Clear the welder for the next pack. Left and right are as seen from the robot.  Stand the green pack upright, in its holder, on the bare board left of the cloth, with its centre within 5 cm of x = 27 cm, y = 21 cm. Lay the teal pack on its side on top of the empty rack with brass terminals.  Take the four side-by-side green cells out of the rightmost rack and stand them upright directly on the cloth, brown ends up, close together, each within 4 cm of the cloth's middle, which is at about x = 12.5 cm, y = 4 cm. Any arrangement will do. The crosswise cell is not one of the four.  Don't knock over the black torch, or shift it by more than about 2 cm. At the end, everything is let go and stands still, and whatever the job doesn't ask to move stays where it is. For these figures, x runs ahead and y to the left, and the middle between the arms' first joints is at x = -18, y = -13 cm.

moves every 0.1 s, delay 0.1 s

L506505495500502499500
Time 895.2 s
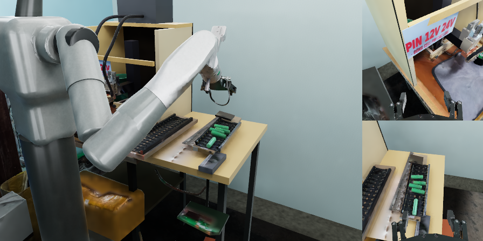C521 R525565482527557578595500468071e451572399 L350572602575557533540500408070e270538508

L512509491501505497500
L522516483501509495500e505524499
L528522478501511494500e506531500
L534521476502512492500
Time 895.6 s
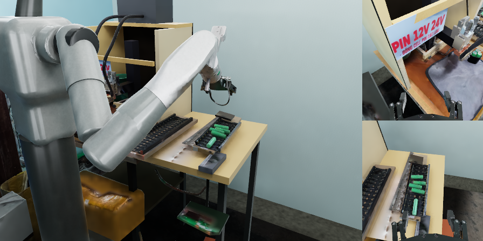C521 R525565482527557578595500468071e451572399 L357578596581553525529500404070e271542508

L534522474501513492500
L529521477500511493500
L524518481500509495500e504516507
L517513487501506496500e504514505
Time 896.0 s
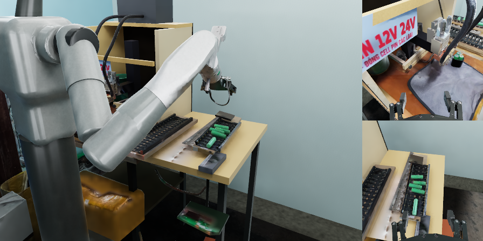C521 R525565482527557578595500468071e451572399 L369586587588545512514500401070e272548510

L513507492501505496500
L505505497
L502502499
hold
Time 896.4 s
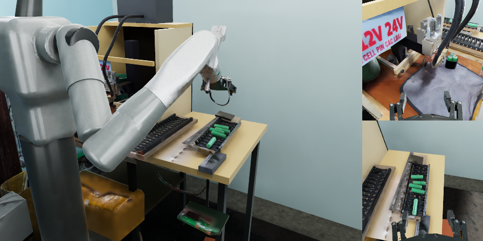C521 R525565482527557578595500468071e451572399 L372588585590542509510500400070e273551511

hold
L506509497500500499500
L511518493500499497500
L521533485498498495500
L528543480498496494500
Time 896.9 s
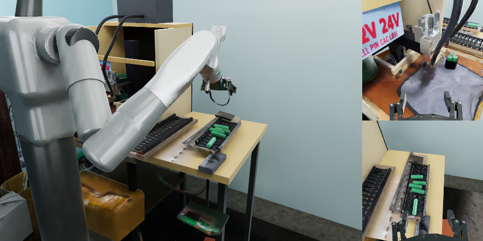C521 R525565482527557578595500468071e451572399 L376595583591539511511500401070e274554510

L537545471498495494500
L543543467498494494500
L545532466498494495500
L545524467499493496500
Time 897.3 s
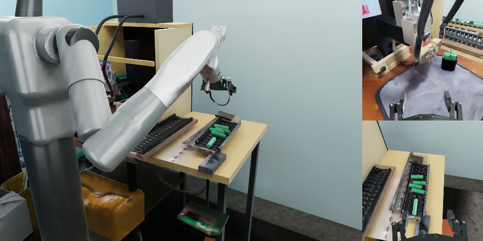C521 R525565482527557578595500468071e451572399 L391613571592534518520499402070e279562506

L547512470500493498500
L549505471499493498500
L546496478500493499500
L542494482500493500500
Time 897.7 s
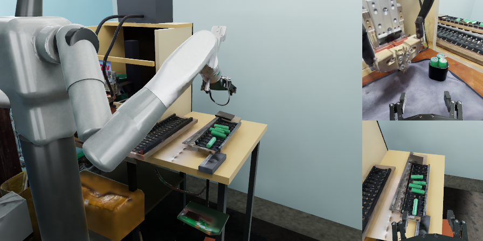C521 R525565482527557578595500468071e451572399 L408618561590534528530500405070e287571500

L532490489500495500500
L523491492499497499500
L512494498
L505497499
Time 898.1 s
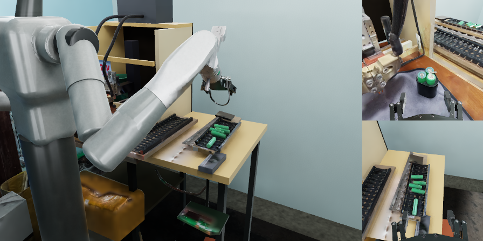C521 R525565482527557578595500468071e451572399 L418615557588534532535499406070e293576496

hold
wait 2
L510503503500498500500
L520507505
L523509506
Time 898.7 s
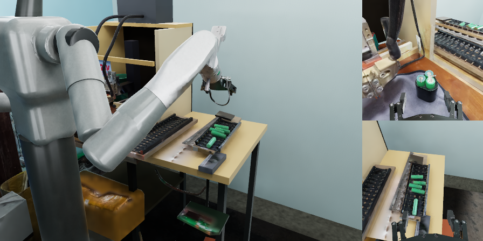C521 R525565482527557578595500468071e451572399 L422617558587535534536500407070e296579497

L521508508
L516507507
L513505506
L507503503
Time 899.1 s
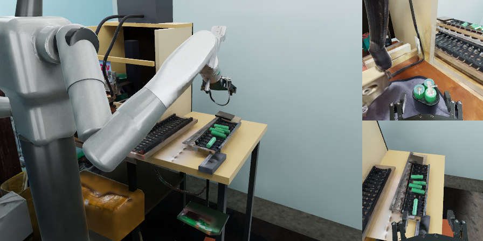C521 R525565482527557578595500468071e451572399 L428619561588534534536499407070e302585499

L503501501
hold
hold
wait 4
L500500500500499500460
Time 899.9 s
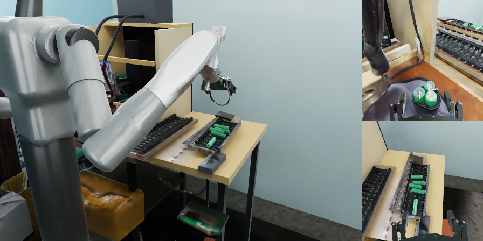C521 R525565482527557578595500468071e451572399 L429620561588534534536500407070e303586499

L500500500500499500460
L500500500500500500460
L499500500500500500460
L499500500500500500460
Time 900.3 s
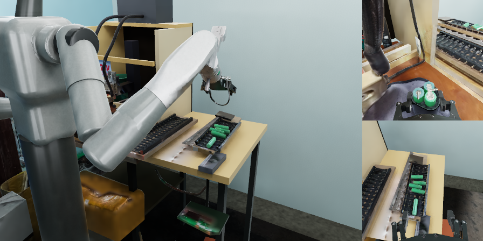C521 R525565482527557578595500468071e451572399 L429619561587534535537500407047e303586499

L499500500500500500460
L497494499
L495488498
L490482496
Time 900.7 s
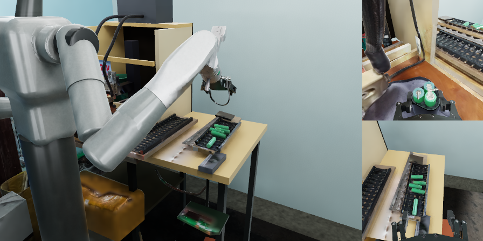C521 R525565482527557578595500468071e451572399 L428618561587535535537500407047e302584498

L485481494
L480492491501499498490
L477501489501499497490
L471506494501497497490
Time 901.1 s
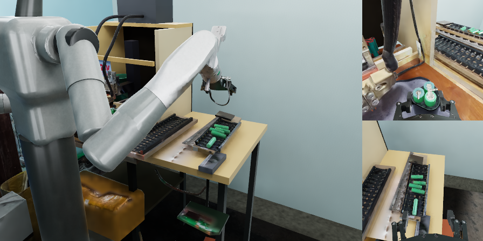C521 R525565482527557578595500468071e451572399 L421614558588532536538500407047e296578495

L467504501502496496490
L457502511503494496490
L448501519504492497490
L447502527503490499490
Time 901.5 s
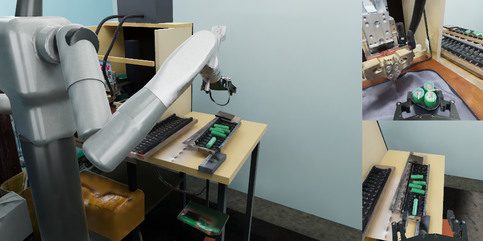C521 R525565482527557578595500468071e451572399 L405614561587524544545501411047e289568491

L449503532502489500490
L461501535502489500490
L471502536501490501490
L484499544500489501490
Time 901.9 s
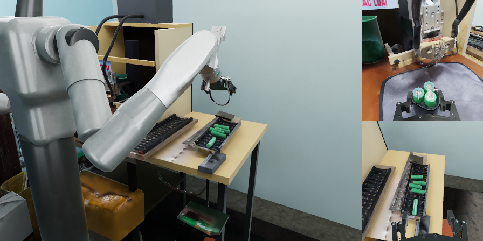C521 R525565482527557578595500468071e451572399 L389615575579524556557502418047e287564489

L492497551500489501490
L503493557499489500490
L509494560499488500490
L516492561499489500490
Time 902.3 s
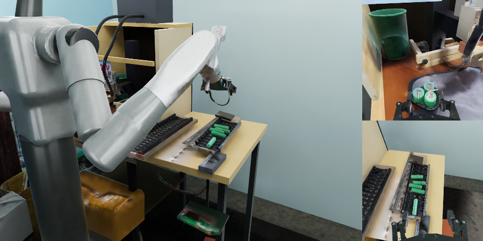C521 R525565482527557578595500468071e451572399 L388616596568528567570502429047e292574495

L518494559498489500490
L517495551498491500490
L516497542498493500490
L512499530498495500490
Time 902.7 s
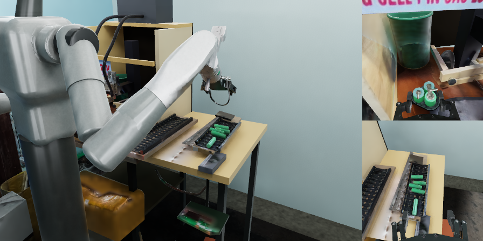C521 R525565482527557578595500468071e451572399 L393617616558534574579501438047e302587506

L510498521499496500490
L506498510
L503497503
hold
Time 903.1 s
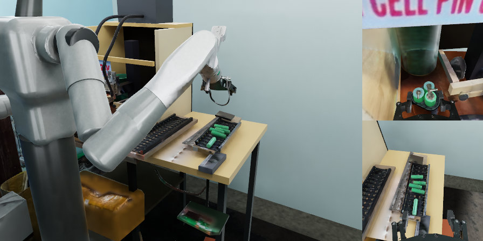C521 R525565482527557578595500468071e451572399 L395617621555535576581500441047e307591510

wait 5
L501503501
L501507501
L501511501
L501510501
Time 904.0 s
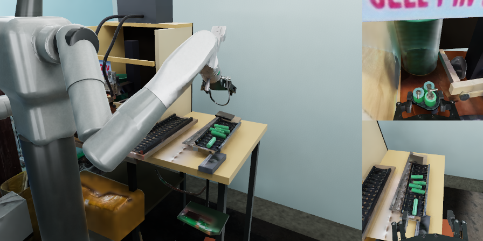C521 R525565482527557578595500468071e451572399 L395619621555534576581500441047e308591510

L501506500
L501502500
L501502500
L501502500
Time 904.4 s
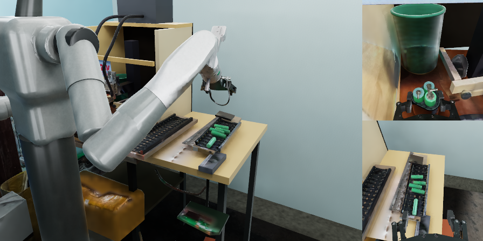C521 R525565482527557578595500468071e451572399 L396620621555534576581500441047e308591511

L501502499
L501502499
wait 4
L500501500499501500514
L500501500499501500510
L498500500500500500509
L499498501
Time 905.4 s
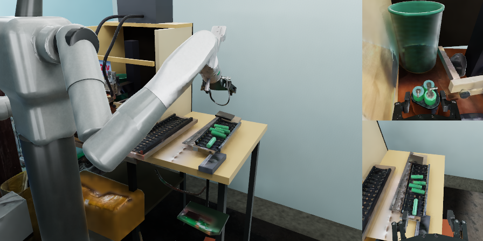C521 R525565482527557578595500468071e451572399 L396621621556535575580499440055e308591511

L499498501
L499498501
hold
hold
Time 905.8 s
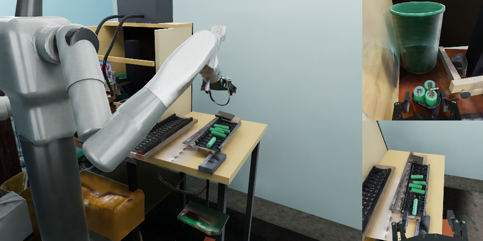C521 R525565482527557578595500468071e451572399 L396620621556534576581500441056e308591510

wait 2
L497491493
L494482485
L491476478
L490474474
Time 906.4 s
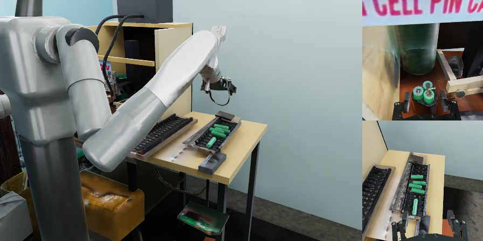C521 R525565482527557578595500468071e451572399 L394614616556534576580500440056e305588506

L483475476
L476478479
L476485485
L481490490
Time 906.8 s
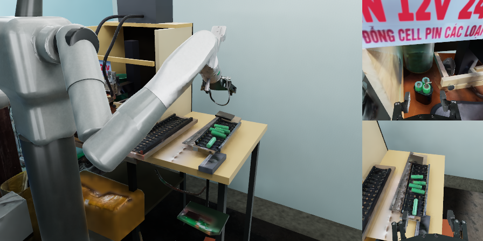C521 R525565482527557578595500468071e451572399 L385605608556534575580500440056e299582498

L489496495
L496499498
hold
hold
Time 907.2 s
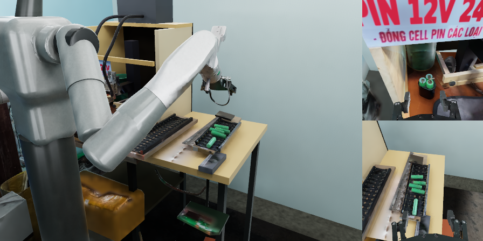C521 R525565482527557578595500468071e452572399 L384604607556534576580500441056e297579496

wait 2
R504502509498498500460
R507504518497496500460
R513507533494493499469
R517508544492491498488e546467503
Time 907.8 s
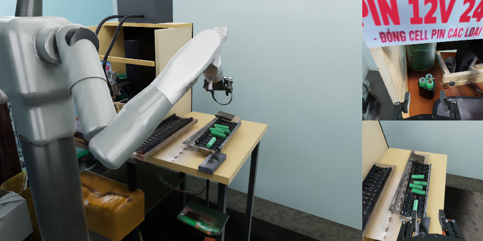C521 R528568489523560576596499472032e459568401 L383604607556534576580500441056e297579496

R518508549490489497500e551459506
R518510545488490496500
R516508543489490496500
R514504541490490495500
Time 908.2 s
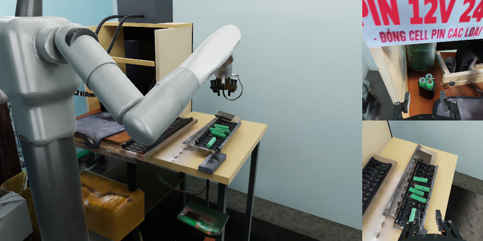C521 R534574507513571569599493488029e476556406 L383604607556534576580500441056e297579496

R513504539491491493500
R512503538491490492500
R507506540490488492500
R506507542490487492500
